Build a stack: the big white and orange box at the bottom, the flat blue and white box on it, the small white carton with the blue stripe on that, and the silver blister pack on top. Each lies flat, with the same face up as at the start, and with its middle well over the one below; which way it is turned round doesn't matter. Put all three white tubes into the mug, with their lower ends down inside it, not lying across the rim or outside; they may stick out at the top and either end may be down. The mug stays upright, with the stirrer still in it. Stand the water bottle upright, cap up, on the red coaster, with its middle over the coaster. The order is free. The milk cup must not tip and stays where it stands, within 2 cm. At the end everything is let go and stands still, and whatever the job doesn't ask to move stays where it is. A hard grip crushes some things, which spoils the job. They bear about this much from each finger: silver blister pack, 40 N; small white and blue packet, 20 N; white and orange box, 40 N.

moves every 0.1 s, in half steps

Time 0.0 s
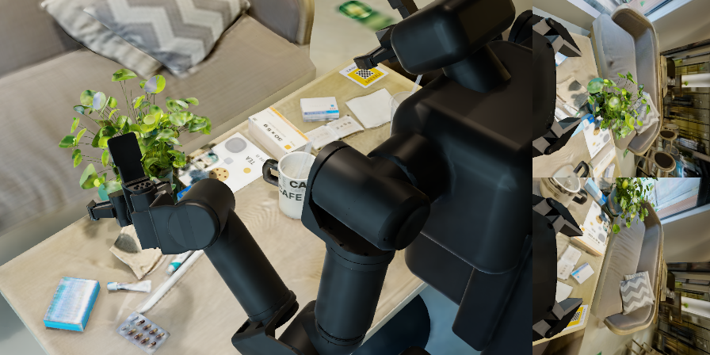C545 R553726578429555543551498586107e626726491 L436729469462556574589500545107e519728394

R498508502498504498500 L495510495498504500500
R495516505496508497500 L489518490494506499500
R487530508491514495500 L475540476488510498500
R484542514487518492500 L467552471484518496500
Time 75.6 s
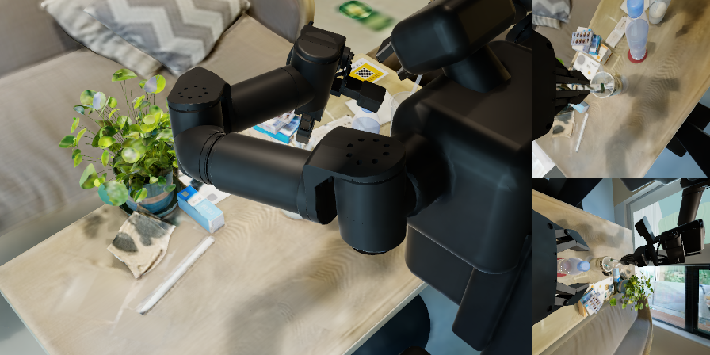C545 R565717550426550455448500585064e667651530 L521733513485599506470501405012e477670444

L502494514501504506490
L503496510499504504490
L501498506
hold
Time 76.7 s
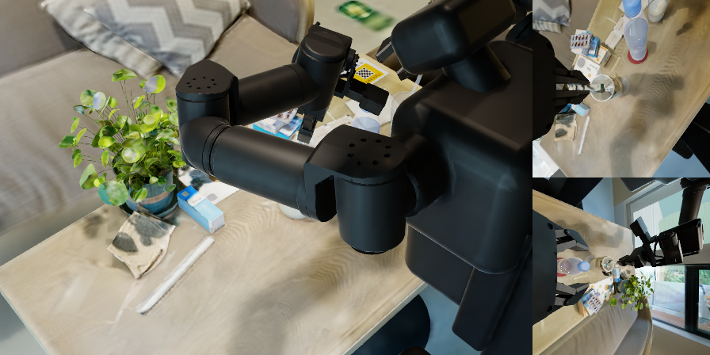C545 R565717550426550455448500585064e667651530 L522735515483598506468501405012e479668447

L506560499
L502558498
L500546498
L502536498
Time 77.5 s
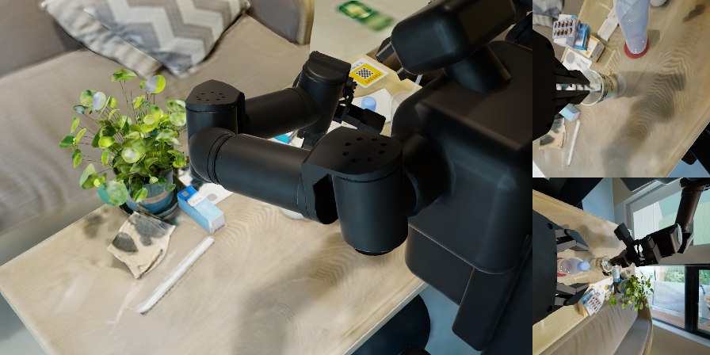C545 R565717550426550455448500585064e667651530 L522751515483598506468500405012e481676447

L502514500
L502514500
L500514500
L500514500
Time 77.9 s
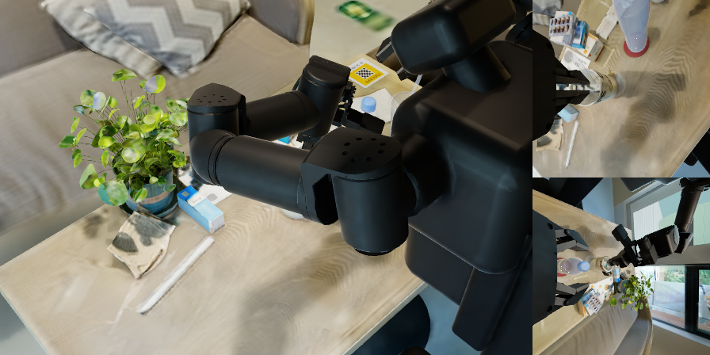C545 R565717550426550455448500585064e667651530 L522754515483598506468500405012e482677447

L502512500e505520495
L502506500500500500514e505518495
L502504498498498498509
L500500502500498500506
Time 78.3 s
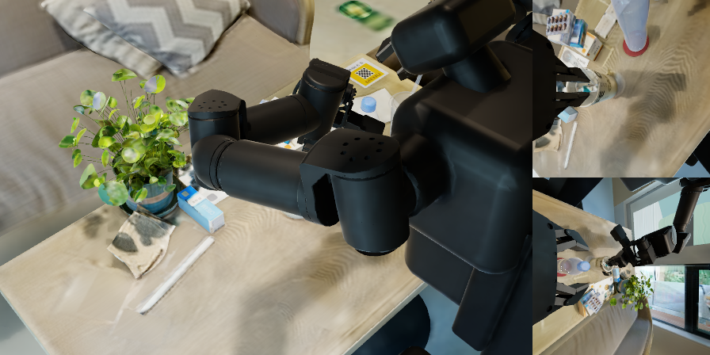C545 R565717550426550455448500585064e667651530 L522755515483598506468500405020e482680447

hold
hold
hold
hold
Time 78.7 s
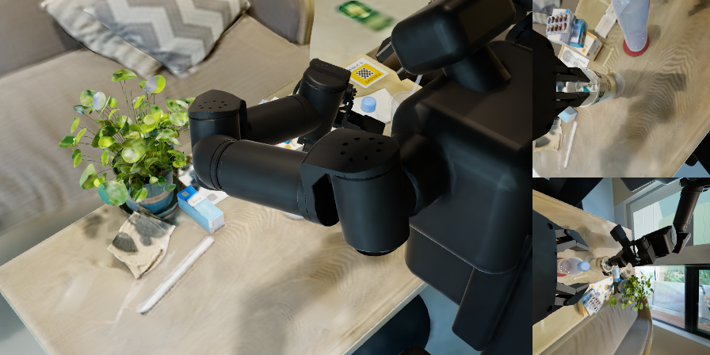C545 R565717550426550455448500585064e667651530 L522755515483598506468500405020e482680447

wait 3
L500492500
L500484500
L500466502
L498452502
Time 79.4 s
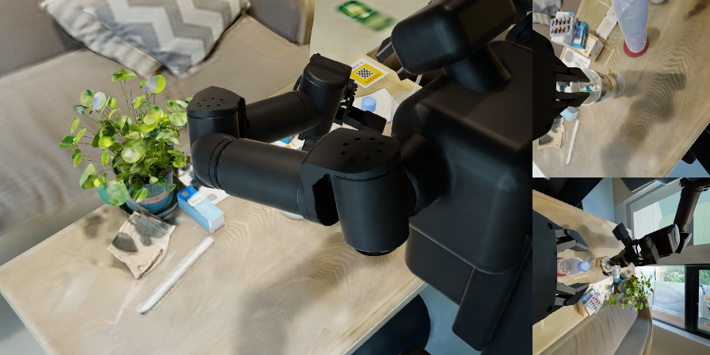C545 R565717550426550455448500585064e667651530 L522751515483598505469499405020e482678447

L500430502
L500416502
L499418504
L497426504
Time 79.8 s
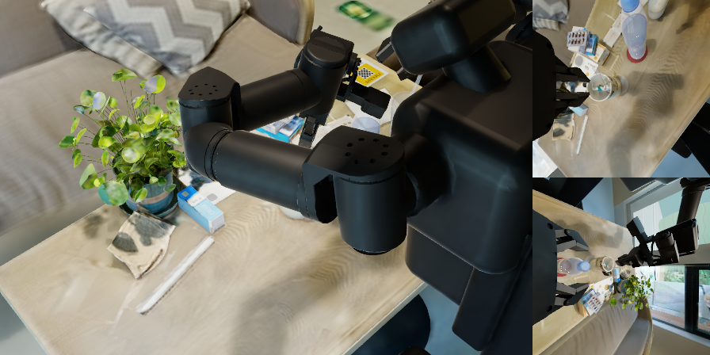C545 R565717550426550455448500585064e667651530 L522736515483598505469499405020e480671447

L498446502
L499462504
L500482500e496470503
L500492500e496476501
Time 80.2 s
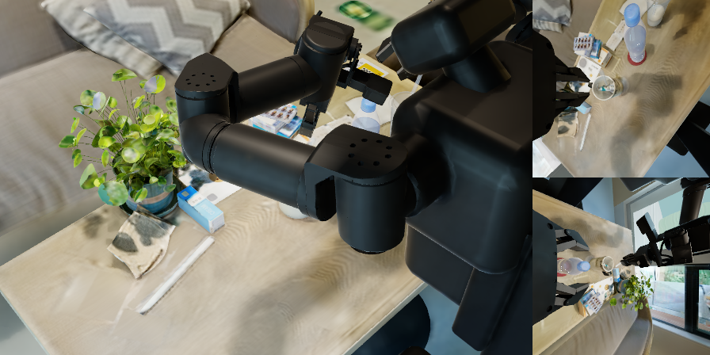C545 R565717550426550455448500585064e667651530 L523730515484599505469500405020e479667447

hold
hold
hold
hold
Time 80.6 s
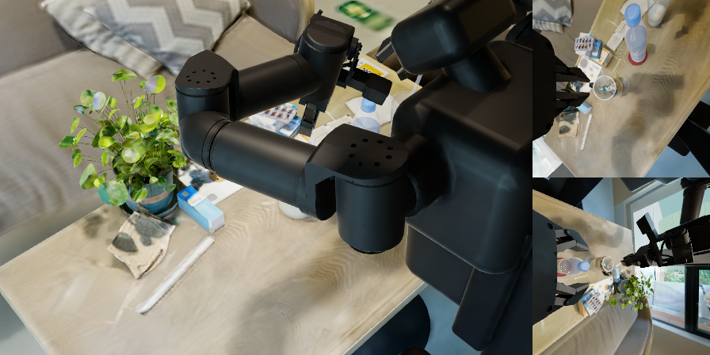C545 R565717550426550455448500585064e667651530 L522729515483598505469500405020e478666447

hold
hold
hold
hold
